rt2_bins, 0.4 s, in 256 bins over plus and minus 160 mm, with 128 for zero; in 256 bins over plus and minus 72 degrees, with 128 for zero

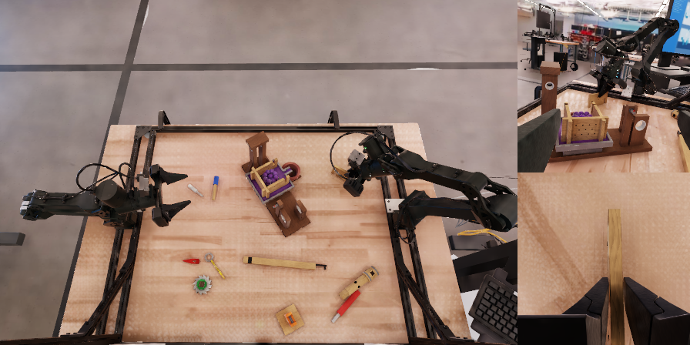R 162 -294 52, 26 42 -87, 84 -54 0, 8. L 37 226 221, 23 -97 5, -97 -23 12, 80. Camera -298 5 1043, 43 1 -90, 1 -100 -1

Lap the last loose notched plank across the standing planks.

0 129 128 148 128 128 128 255 128 128 128 128 128 128 0
